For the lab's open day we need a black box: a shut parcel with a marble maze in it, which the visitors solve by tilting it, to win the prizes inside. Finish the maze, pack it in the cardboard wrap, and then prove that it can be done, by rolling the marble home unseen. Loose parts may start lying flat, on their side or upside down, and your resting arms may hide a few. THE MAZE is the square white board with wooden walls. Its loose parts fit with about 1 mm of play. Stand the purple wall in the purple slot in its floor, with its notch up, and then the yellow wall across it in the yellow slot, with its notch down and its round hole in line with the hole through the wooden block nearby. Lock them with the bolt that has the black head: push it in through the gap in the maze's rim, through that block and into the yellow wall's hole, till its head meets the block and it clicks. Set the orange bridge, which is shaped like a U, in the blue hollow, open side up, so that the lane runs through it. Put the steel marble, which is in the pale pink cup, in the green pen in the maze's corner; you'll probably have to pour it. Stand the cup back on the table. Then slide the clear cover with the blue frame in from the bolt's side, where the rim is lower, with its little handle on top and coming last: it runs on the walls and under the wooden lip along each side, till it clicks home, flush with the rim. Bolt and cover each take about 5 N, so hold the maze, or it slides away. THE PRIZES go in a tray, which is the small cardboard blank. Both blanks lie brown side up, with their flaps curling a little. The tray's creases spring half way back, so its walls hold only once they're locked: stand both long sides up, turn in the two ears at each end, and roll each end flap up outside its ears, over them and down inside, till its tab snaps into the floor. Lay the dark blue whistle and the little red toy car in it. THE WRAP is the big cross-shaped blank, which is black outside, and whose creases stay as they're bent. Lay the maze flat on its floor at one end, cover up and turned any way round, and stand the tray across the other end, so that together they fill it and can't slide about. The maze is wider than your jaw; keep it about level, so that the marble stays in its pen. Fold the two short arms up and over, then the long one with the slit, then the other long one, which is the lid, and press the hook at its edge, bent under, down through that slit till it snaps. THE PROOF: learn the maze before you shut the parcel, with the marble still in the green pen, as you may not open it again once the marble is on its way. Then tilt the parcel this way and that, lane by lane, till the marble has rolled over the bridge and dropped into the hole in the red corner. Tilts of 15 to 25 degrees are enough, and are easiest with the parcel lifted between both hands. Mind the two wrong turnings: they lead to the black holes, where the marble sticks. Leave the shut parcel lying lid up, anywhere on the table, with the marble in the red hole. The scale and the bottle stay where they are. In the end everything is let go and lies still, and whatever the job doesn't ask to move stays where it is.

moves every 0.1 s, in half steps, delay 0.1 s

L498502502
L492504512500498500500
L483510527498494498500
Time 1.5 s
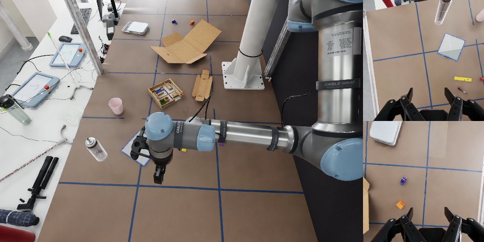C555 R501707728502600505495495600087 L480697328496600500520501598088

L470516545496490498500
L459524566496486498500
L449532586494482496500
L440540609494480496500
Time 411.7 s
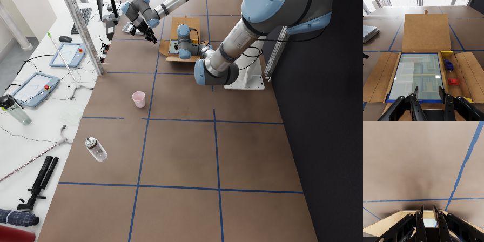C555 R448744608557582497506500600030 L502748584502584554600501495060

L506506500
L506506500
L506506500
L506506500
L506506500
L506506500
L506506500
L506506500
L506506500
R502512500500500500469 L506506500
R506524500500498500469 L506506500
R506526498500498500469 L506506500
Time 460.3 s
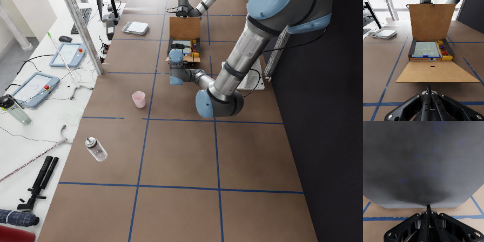C555 R498748623496575434400500506000 L493741538504574567600500494000

L501492534
L499494526
L499486526
L499480526
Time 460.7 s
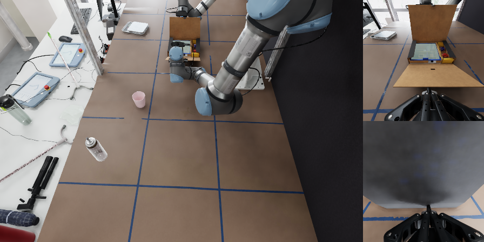C555 R498748623496575434400500506000 L493740542504574567600500494000

L499480520
L501474522
L501470524
L501474520
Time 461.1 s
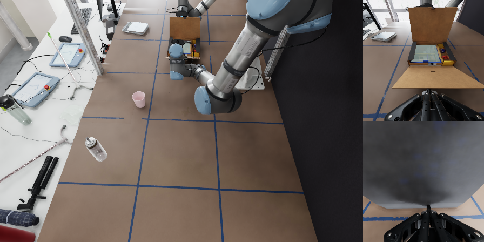C555 R498748623496575434400500506000 L493738545504574567600500494000

L501474524
L501472528
L499478524
L499476528
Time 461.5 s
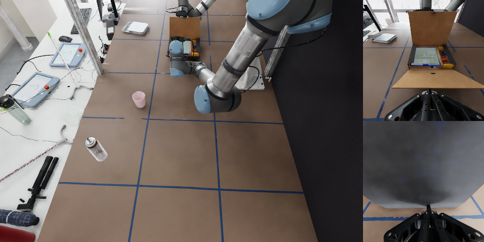C555 R498748623496575434400500506000 L493735548504574567600500494000

L501476530
L501480526
L501484530
L501486534
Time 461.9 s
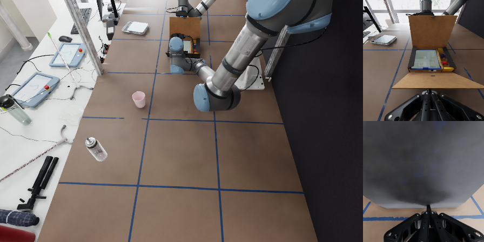C555 R498748623496575434400500506000 L493732551504574567600500494000

L501490530
L501496534
L501502536
L499504530
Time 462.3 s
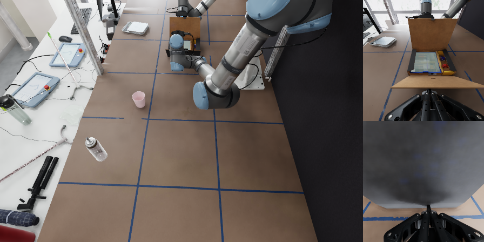C555 R498748623496575434400500506000 L494730555504574567600500494000

L499506534
L499506536
L501506530
L501510534
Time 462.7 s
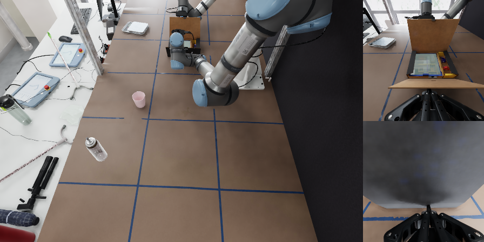C555 R498748623496575434400500506000 L494730559504574567600500494000

L501512536
L501512530
L501514532
L501516534
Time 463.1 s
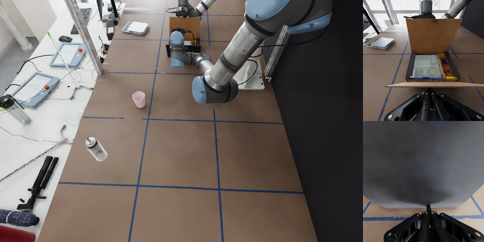C555 R498748623496575434400500506000 L494731564504574567600500494000

L499514530
L499516532
L501516536
L501514530
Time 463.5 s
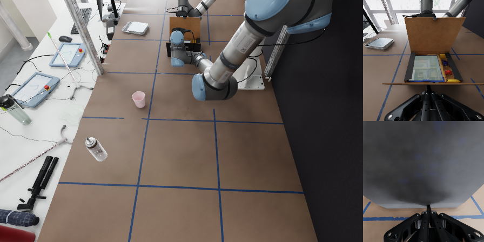C555 R498748623496575434400500506000 L494733567504574567600500494000

L501516532
L501516536
L501514530
L501510534496500500500
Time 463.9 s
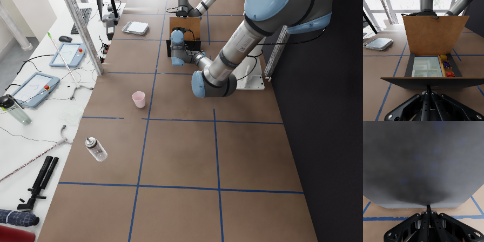C555 R498748623496575434400500506000 L495735571504574567600500494000

L501506536492500500500
L501504530492500500500
L501504534490500500500
L501504536490500500500
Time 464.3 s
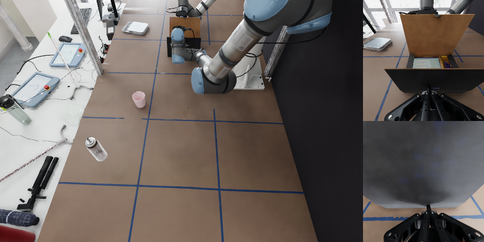C555 R498748623496575434400500506000 L495735576504576565600500494000

L501504532492500500500
L499504532492500500500
L499506532492500500500
L499506530492500500500
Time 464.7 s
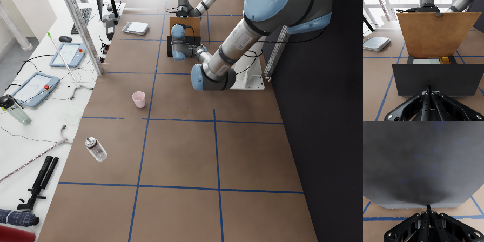C555 R498748623496575434400500506000 L495736580504578563600500494000

L501508530492500500500
L501508528492500500500
L501510526492500500500
L501510524494500500500
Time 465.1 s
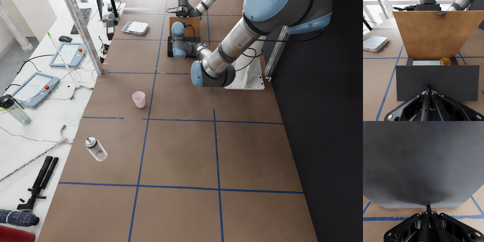C555 R498748623496575434400500506000 L495736583504580560600500494000

L501512522494500500500
L501512518
L501514516494498500500
L501514514
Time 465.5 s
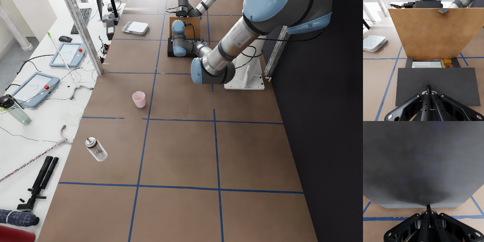C555 R498748623496575434400500506000 L495737586503581559600500494000

L498514512
L498512510
L498512508496500498500
L500510506
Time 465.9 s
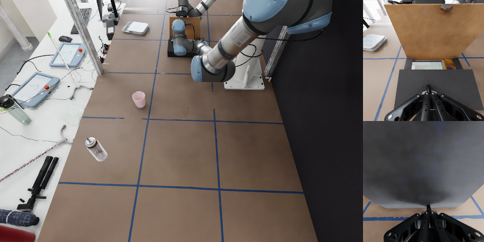C555 R498748623496575434400500506000 L496738588503582557600500494000

L500510504
L500510502
L500512502
L500512502496500500500
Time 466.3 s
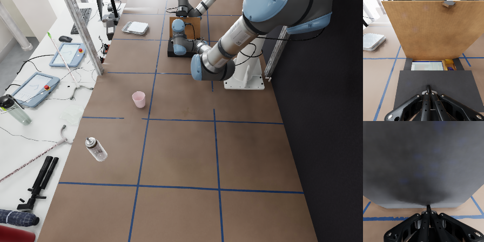C555 R498748623496575434400500506000 L495739589504582557600500494000

L500512502
L500510502
L500510502
L500512502
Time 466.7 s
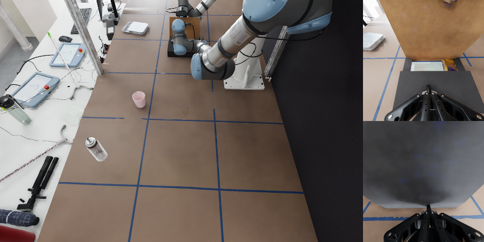C555 R498748623496575434400500506000 L496740589503583556600500494000

L500512502
L498512502496500500500
L498510502
L498508502
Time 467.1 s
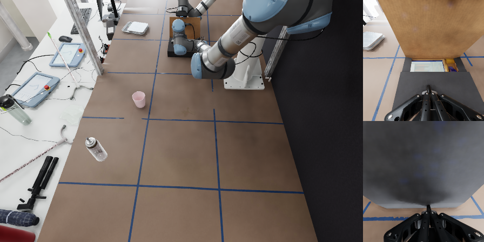C555 R498748623496575434400500506000 L496741590503583555600500494000

L498508500
L500506498
L500506498
L500504498
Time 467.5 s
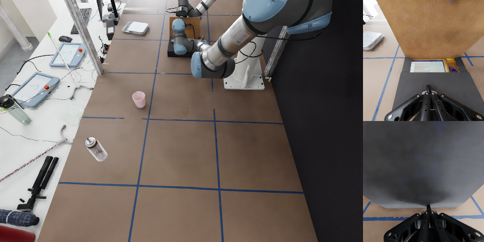C555 R498748623496575434400500506000 L496741590503584555600500494000

L500504498
L500504498
L500504498
L500504498
L500504498
L500504498
L500504496
L500504496
L501500484498500500500
L503498474494500500500
L502494462492500500500
L504492454492500500500
L502490450490500500500
L500486450492500500500
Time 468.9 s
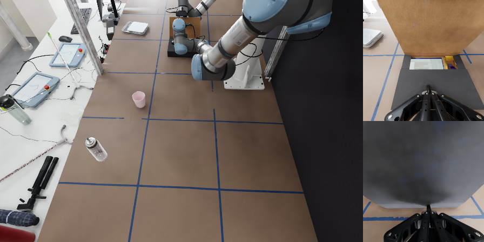C555 R498748623496575434400500506000 L496741587504585552600500494000

L498488454492498500500
L498494454492498500500
L500500452492500500500
L500506452490500502500
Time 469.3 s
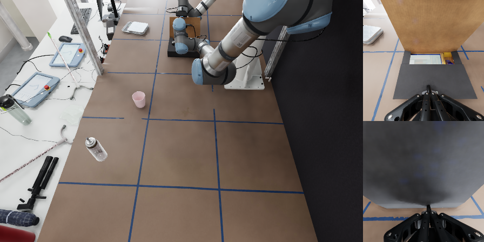C555 R498748623496575434400500506000 L497740581503587549600499494000

L500508450490500502500
L498510452490500502500
L500510456492500500500
L500508460492500500500
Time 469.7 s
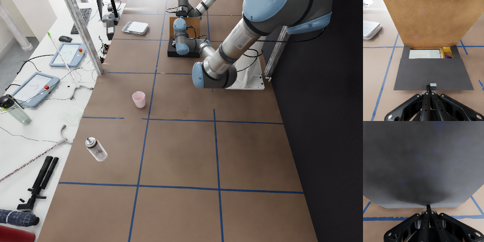C555 R498748623496575434400500506000 L497741576503589545600500494000

L501508464494500500500
L499504472
L497508480
L496512488
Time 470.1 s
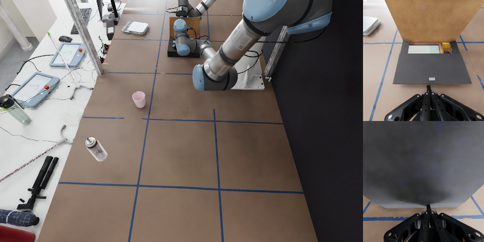C555 R498748623496575434400500506000 L498743572503590542600499494000

L496516494
L496518498
L496520500
L498516502
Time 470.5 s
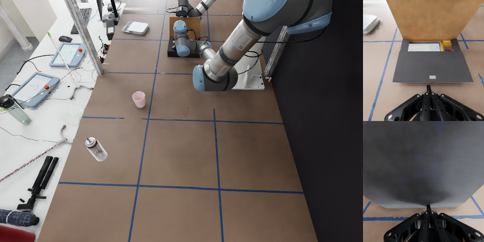C555 R498748623496575434400500506000 L498744571503591542600500494000

L500514506
L500512506
L500510504
L498508504
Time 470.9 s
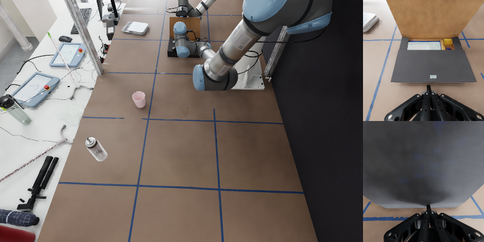C555 R498748623496575434400500506000 L498747571503591542600500494000

L498508504
L498506504
L500506504
L500506504
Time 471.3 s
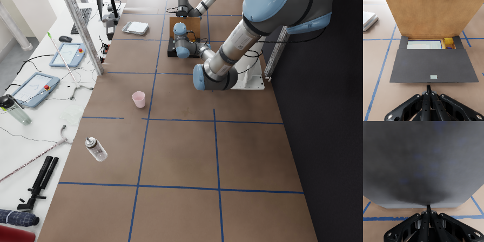C555 R498748623496575434400500506000 L498748571503591542600500494000

L500506504
L500506504
L498504504
L498502504
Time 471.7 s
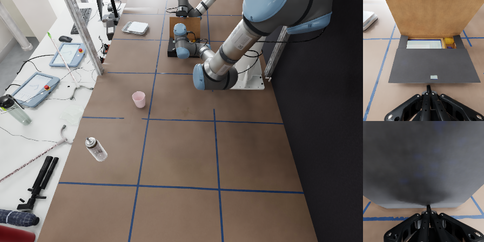C555 R498748623496575434400500506000 L498749571503591542600500494000

L498502506
L500502506
L500502508
L500502508
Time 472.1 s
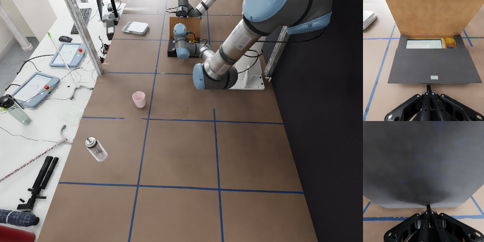C555 R498748623496575434400500506000 L498750572503591542600500494000

L500500506
L500500504
hold
hold
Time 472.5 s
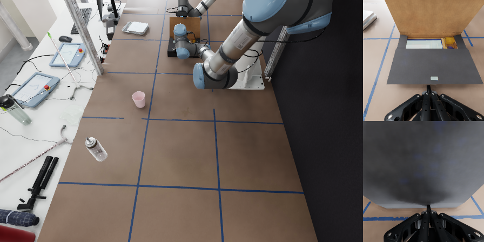C555 R498748623496575434400500506000 L498750572503591542600500494000

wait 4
R500488502
R500476502
R500476502
R500468502
R500462500
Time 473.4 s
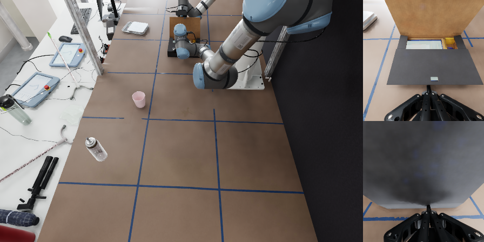C555 R498746623496575434400500506000 L498750573503591542600500494000

R500468500
R500464498
R500462498
R500468498
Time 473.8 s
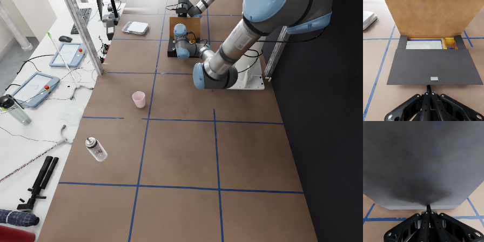C555 R498742623496575434400500506000 L498750573503591542600500494000

R500464496
R500460496
R500466496
R500464492
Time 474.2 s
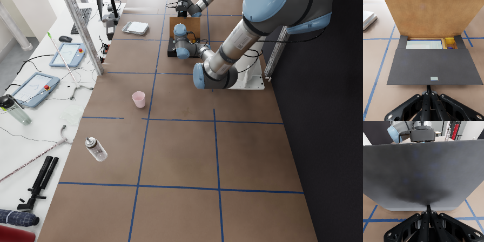C555 R498738623496575434400500506000 L498750573503591542600500494000

R500464488
R499466478502500500500
R499468470504500500500
R499476474
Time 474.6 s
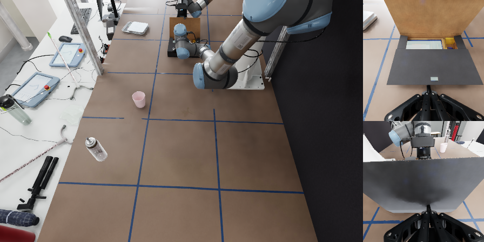C555 R498734621496575434400500506000 L498750573503591542600500494000

R503480468506498500500
R505486464506498500500
R507490468
R509494464506500500500
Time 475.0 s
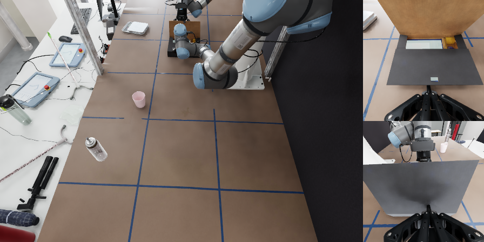C555 R498731618496576436400500506000 L498750573503591542600500494000

R510496462
R509498468
R511498464504500500500
R510500462506498500500
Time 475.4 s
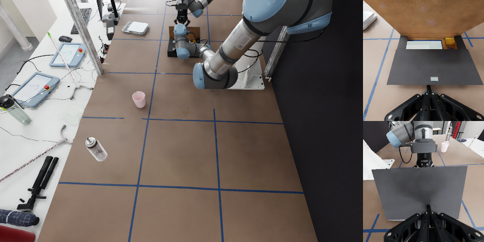C555 R499731614496578437400500506000 L498750573503591542600500494000

R511500468
R511504464
R510504462504500500500
R509504466
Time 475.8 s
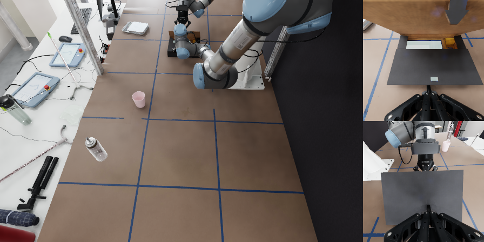C555 R500731610496579439400500506000 L498750573503591542600500494000

R509506464504500500500
R509506464
R509506466
R509508466504498500500
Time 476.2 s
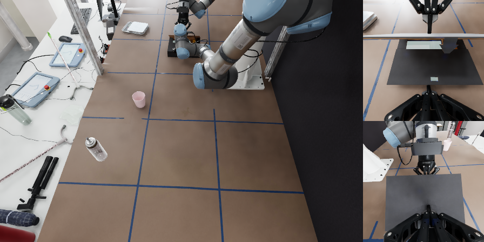C555 R500732606496580440400500506000 L498750573503591542600500494000

R509510468
R507512472
R507512474
R507512476504500500500
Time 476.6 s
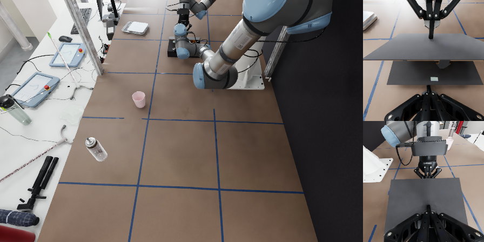C555 R501733603497581441400500506000 L498750573503591542600500494000

R507512478
R507510480
R505510482
R505510484
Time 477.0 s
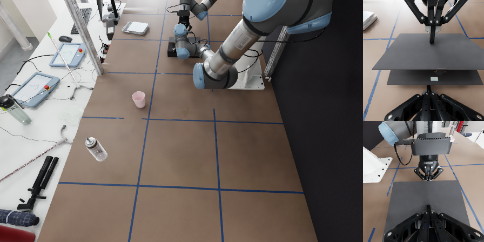C555 R502734601497582443400500506000 L498750573503591542600500494000

R505510486
R506508488
R504508490
R504508490502500500500
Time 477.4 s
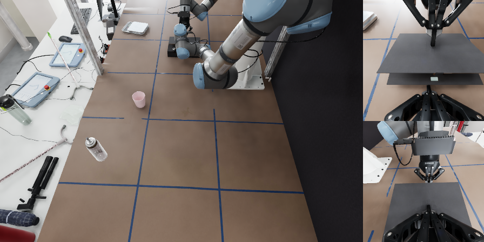C555 R502735599496582443400500506000 L498750573503591542600500494000

R504508490
R504508492
R504506490
R504506490
